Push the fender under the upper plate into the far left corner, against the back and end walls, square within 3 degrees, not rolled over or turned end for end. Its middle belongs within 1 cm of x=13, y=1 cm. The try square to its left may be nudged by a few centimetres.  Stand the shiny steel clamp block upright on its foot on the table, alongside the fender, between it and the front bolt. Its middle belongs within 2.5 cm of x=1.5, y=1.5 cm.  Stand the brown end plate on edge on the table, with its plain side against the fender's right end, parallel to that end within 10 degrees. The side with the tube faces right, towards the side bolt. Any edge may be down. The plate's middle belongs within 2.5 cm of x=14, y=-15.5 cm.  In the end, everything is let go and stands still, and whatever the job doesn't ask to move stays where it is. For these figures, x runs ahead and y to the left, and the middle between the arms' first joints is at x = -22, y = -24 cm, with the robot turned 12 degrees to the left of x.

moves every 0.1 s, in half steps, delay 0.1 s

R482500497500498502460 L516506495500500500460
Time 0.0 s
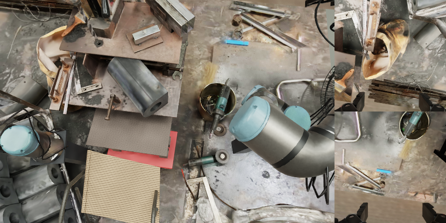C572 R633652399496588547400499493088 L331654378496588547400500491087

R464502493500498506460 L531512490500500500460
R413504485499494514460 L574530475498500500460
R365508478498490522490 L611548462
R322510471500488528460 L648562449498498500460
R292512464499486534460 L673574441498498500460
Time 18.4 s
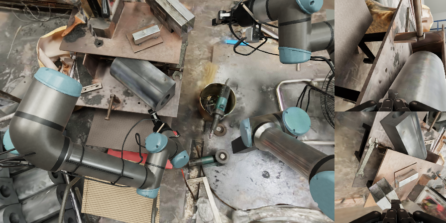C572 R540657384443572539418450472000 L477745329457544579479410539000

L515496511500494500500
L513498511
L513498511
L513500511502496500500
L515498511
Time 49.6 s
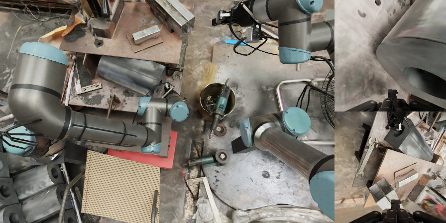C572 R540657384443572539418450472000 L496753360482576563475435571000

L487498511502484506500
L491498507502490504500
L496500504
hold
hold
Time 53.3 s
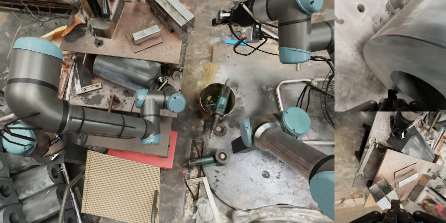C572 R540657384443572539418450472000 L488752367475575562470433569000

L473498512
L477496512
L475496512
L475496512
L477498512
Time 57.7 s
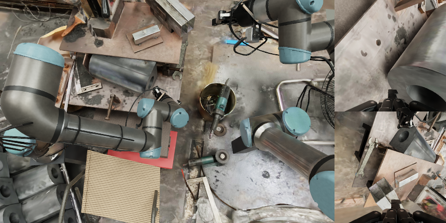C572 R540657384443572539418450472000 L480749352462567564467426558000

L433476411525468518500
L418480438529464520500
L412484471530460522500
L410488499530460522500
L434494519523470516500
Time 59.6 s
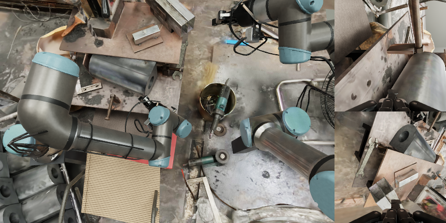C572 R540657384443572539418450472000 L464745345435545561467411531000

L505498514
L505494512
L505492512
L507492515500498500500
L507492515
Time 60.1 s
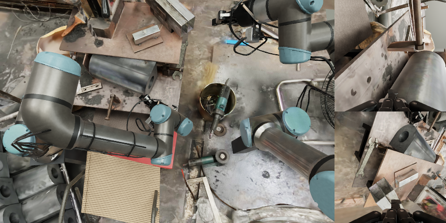C572 R540657384443572539418450472000 L464745346434545560466411530000

L509494517
L511492519500496500500
L510492521
L509494519500496502500
L507496517
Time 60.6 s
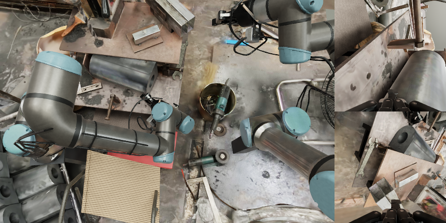C572 R540657384443572539418450472000 L466745348434546559466411530000

L507496517500496502500
L508494521
L510494521502494500500
L509492519
L509494517502494500500
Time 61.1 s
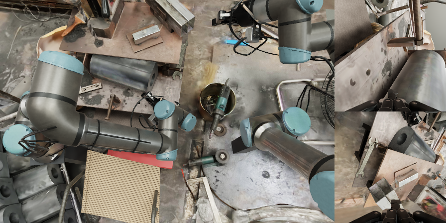C572 R540657384443572539418450472000 L467745349432545558466411530000

L509494519502494500500
L510494521502492500500
L510494521502494500500
L509496519
L507496517500494502500
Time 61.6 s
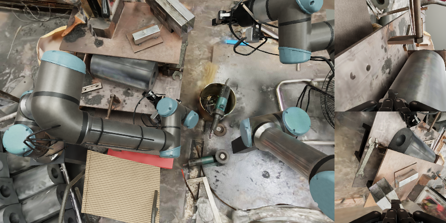C572 R540657384443572539418450472000 L468745351431545556465411528000

L509496519
L509496519
L509498517500494500500
L507498517
L507498517
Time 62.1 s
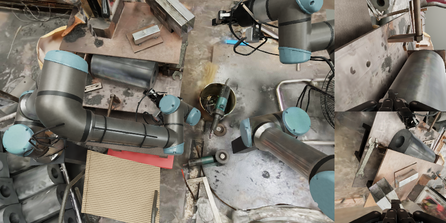C572 R540657384443572539418450472000 L469745353429545554464411528000

L507498517500494500500
L509498519500494500500
L510496521502494500500
L510496521502494500500
L510496521502494500500
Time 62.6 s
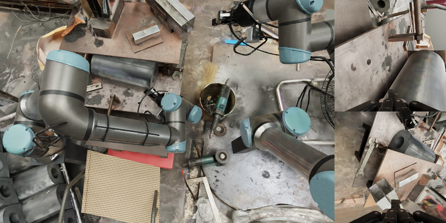C572 R540657384443572539418450472000 L470745354428545553464411527000

L509494519
L509494519500494500500
L510494523500492500500
L512494523500494500500
L512494525500494500500
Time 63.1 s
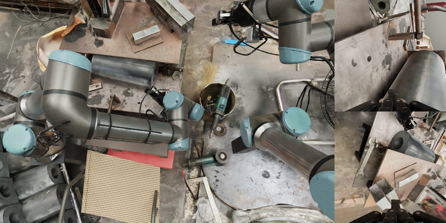C572 R540657384443572539418450472000 L471745355427545551463411526000

L510494523502494500500
L508496521502494500500
L508496523502494500500
L508494523502494500500
L508494521
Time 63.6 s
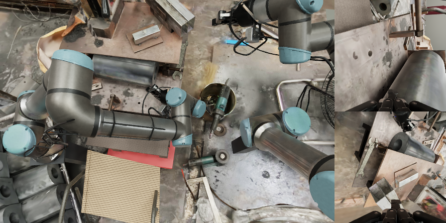C572 R540657384443572539418450472000 L472745357425545549462411525000

L508494523500494500500
L510494525500494500500
L506494521
L507496519500494500500
L506496521500494500500
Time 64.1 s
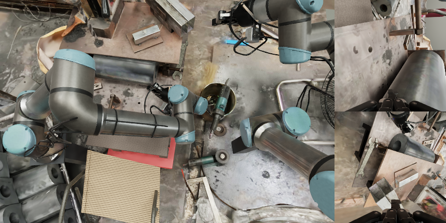C572 R540657384443572539418450472000 L473744359424545547462411524000

L506496521502494500500
L505498518
L500500500500500500500
hold
L497500490
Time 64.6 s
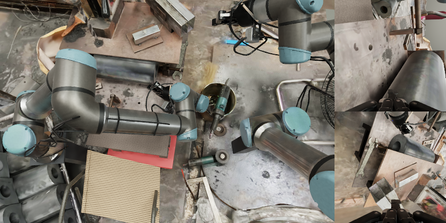C572 R540657384443572539418450472000 L474744360423545545461411523000

L497500488
L497498488
L497496488
L499496492
L498496494
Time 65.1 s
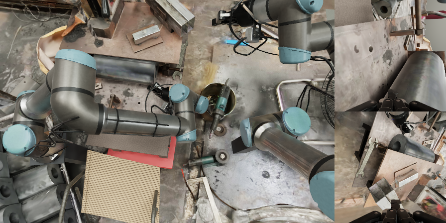C572 R540657384443572539418450472000 L473744359424545546461411524000

L500498496
L500498496
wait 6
L499496490
L498494478
L518496475494510494500
L538500475487520485500
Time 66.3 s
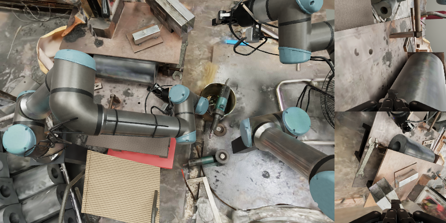C572 R540657384443572539418450472000 L473744357424545546461411524000

L563508485478532474500
L585514496470542466500
L579522522470544466500
L569530545472542468500
L549536570476540470500
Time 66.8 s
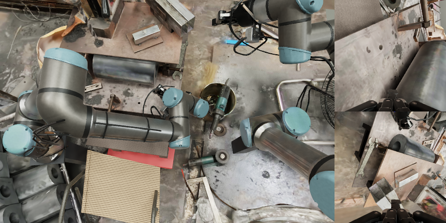C572 R540657384443572539418450472000 L483746356440562551455421542000

L533542591478536472500
L519536592482528479500
L509530589487522483500
L502522576491514489500
L497514566496508494500
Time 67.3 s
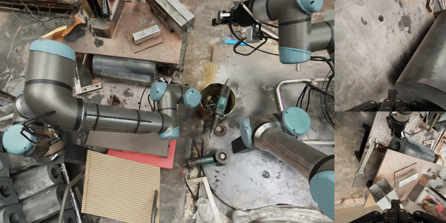C572 R540657384443572539418450472000 L487751367456573552454431556000

L496508548
L498504532
L499504518
L499504510
L500504506
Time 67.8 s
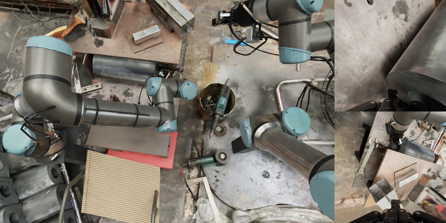C572 R540657384443572539418450472000 L487752373459574553454433558000

L500504504
L500504502
hold
hold
hold
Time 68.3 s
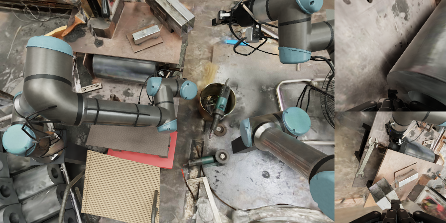C572 R540657384443572539418450472000 L487752374459574553454433558000

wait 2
L492500501
L486500503
L482498505
L481494507
L483492507
L483492507
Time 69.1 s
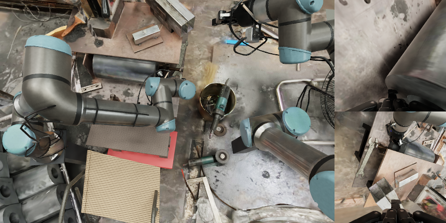C572 R540657384443572539418450472000 L485753374459574553454433558000

L481492509
L477494510
L475494512
L473494514
L475496514
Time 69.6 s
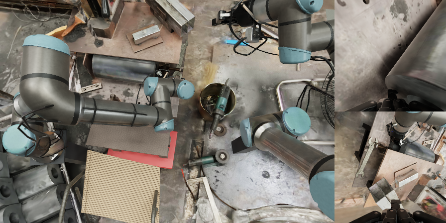C572 R540657384443572539418450472000 L485752374460575553454433559000

L473496516
L471498518
L471498516
L469498518
L466496520
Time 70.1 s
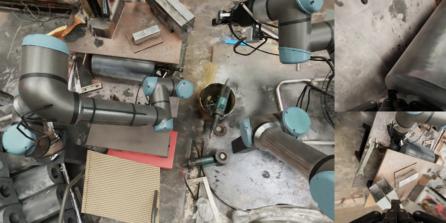C572 R540657384443572539418450472000 L484752375460575553453434559000

L464494521
L500500500500500500500
L500500500
L510500495
L519500489
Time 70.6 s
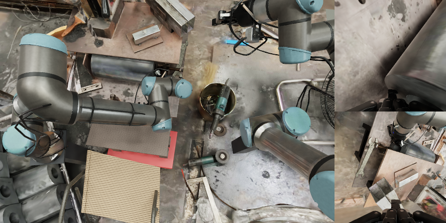C572 R540657384443572539418450472000 L483752375460575553453434559000

L521500488
L519500489
L511500491
L506500494
L502500496
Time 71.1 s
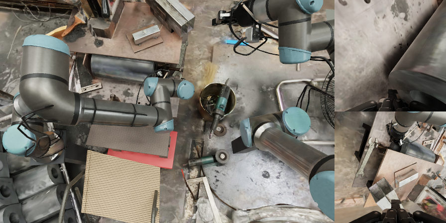C572 R540657384443572539418450472000 L485753374460575553453434559000

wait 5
L494502504
L485502507500500504500
L483500509
L481500511
L481498511
L483494511
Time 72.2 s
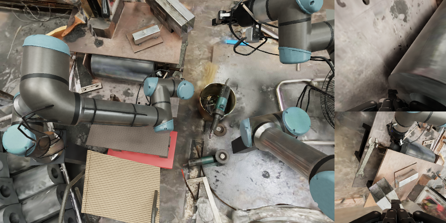C572 R540657384443572539418450472000 L484753375459575553454433559000

L485492511
L487490511
L487492511
L483492513
L483494515
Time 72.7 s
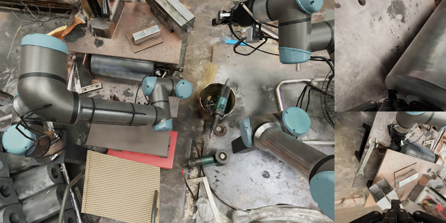C572 R540657384443572539418450472000 L483753375460575553454434559000

L481494515
L481494517
L479494516
L479496516
L479496516
L477496516
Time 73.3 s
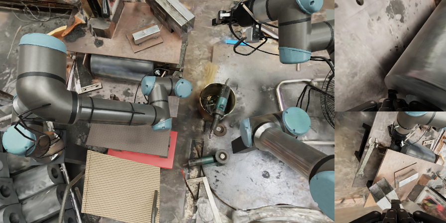C572 R540657384443572539418450472000 L483752375460575553454434559000

L475496518
L475496518
L477498516
L475498516
L475498518
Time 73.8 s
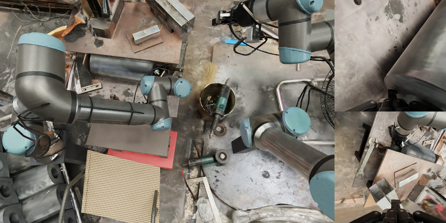C572 R540657384443572539418450472000 L482752376460575553454434559000

L475496516
L475496516
L473498518
L473498518
L475498518
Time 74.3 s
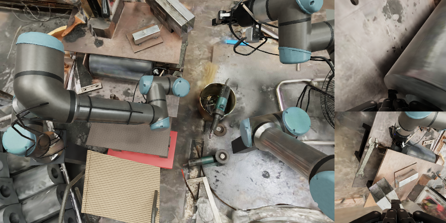C572 R540657384443572539418450472000 L480752377460575553454434559000

L477498516
L475498518
L473498518
L470496520
L470494520
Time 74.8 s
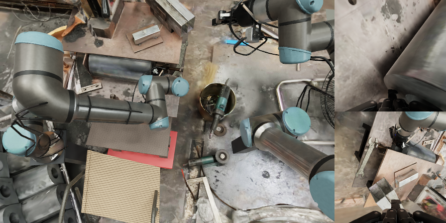C572 R540657384443572539418450472000 L480752377460575553454434559000

L473494518
L473496518
L470496520
L475498518
L479498514
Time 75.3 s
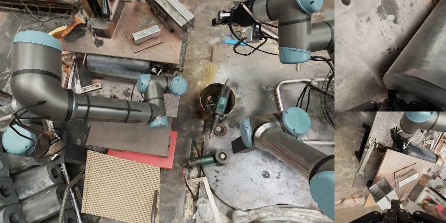C572 R540657384443572539418450472000 L478752378460575553454434559000

L479498514
L479498514
L479498514
L479498512
L477498514
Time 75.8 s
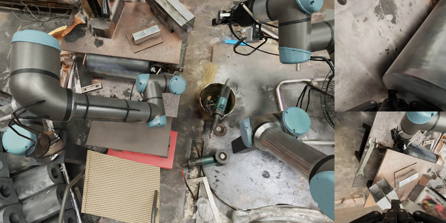C572 R540657384443572539418450472000 L477752379460575553454434559000

L477498514
L477500514
L477500514
L477498514
L500500500500500500500
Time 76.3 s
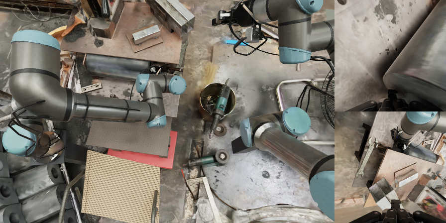C572 R540657384443572539418450472000 L477752379461575553454434559000

hold
L502500498
L502500498
L504500498
L506500498
L506500500
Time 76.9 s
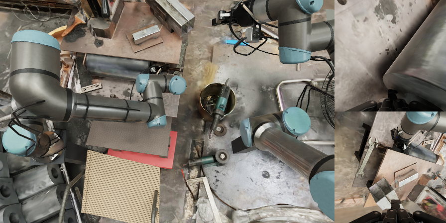C572 R540657384443572539418450472000 L477752379460575553454434559000

L504500500
hold
hold
hold
R493502510500496496540 L511492491
R485506519501494492540 L521482484
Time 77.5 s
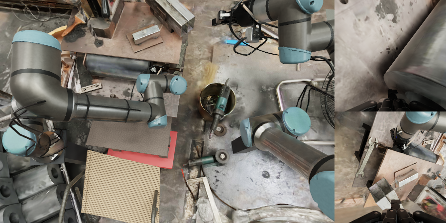C572 R540657384443572539418450472000 L478752379460575553454434559000

R460514549499486482540 L529460458
R440520578500480474540 L531442436
R416528610499472462540 L523410405
R398536633499466454540 L513384381
R385540646500462450540 L494360373
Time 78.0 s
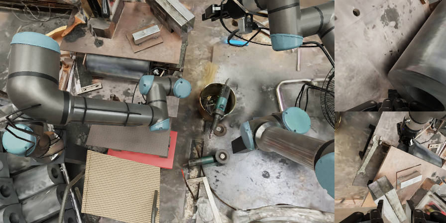C572 R534659392447578534416458466041 L482745372460575553454434559000

R378546653500460446540 L476344372
R374546657500460446537 L450330386
R374548661500460444523 L433322401
R380546653500462446510 L406326417
R387544644500462450507 L387330427500498498500
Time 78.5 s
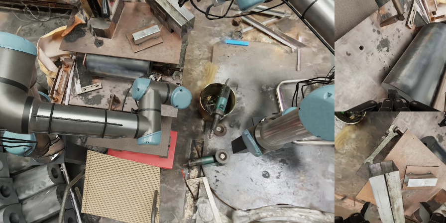C572 R516665415465590525416482449084 L478722354460575553454434559000

R409536615499470460500 L364350442503484482500
R429528589500476468500 L349366453507470466500
R454520557500484480500 L328388465507458454500
R471512534501490488500 L314404472510450447500
R485508517501494492500 L301418481510446441500
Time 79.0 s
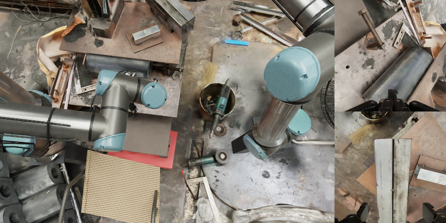C572 R503669432480596521423498437088 L458699345464578550441439552000

R491504509 L292426486511444439500
R496502504 L288432492511446439500
L286438498508446440500
L285442504508452446500
L287446508508456452500
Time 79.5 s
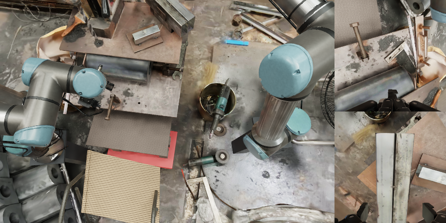C572 R502670434483596521424500435088 L423686343477586546411463526000

L288450514507460456500
L288454518507462460500
L286456524507464462500
L285456528507466462500
L291460528507466464500
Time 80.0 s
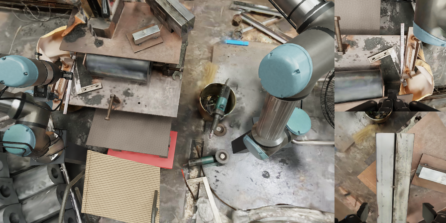C572 R502670434483596521424500435088 L392678345487588546402483506000

L297462529507468464500
L334470524504474472500
L368474518504480476500
L413484513503486484500
L447490508501492490500
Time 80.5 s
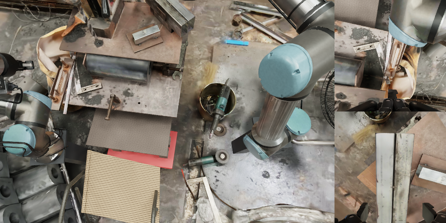C572 R502670433483596521424500435088 L368673349494588547400497492000

L472496504500496494500
L486498503
L494498502
hold
hold
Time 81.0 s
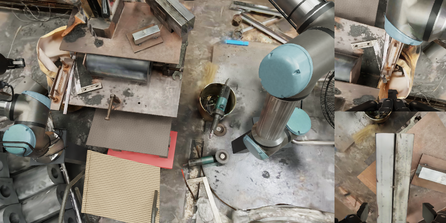C572 R502670433483596521424500435088 L363672349495588547401500490000

hold
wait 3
R496514506492502495500
R491526511487502491500
R480554525472504478500
R471580536460504469500
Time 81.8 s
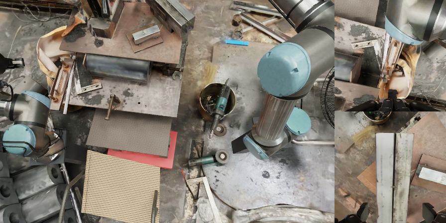C572 R501671434484597519424500435088 L362672350496588547401501490000

R471586534462504469500
R476586528466504473500
R485580519477502482500
R491576511487502489500
R494570506492500493500
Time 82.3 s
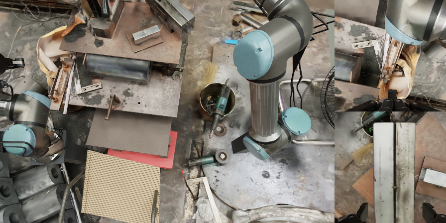C572 R498683439498600501422499437088 L362672350496588547401501490000

R496564502
R498550500
R498536500
R498524500498500498460
R498516500498500500460
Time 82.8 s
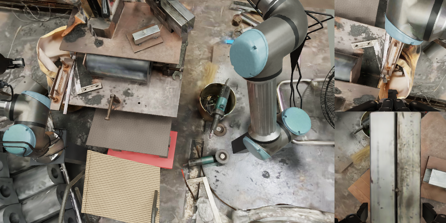C572 R497690439499600500422500437088 L362672350496588547401501490000

R498512498500500500460
R500508498
R500508498500500500460
R500508498498500500460
R500492498498500498460
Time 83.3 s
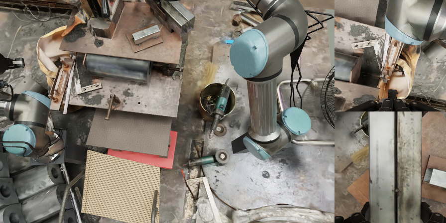C572 R497691439499600500422500437079 L362672350496588547401501490000

R500478498
R497446492
R491414485
R489398483
R489396481
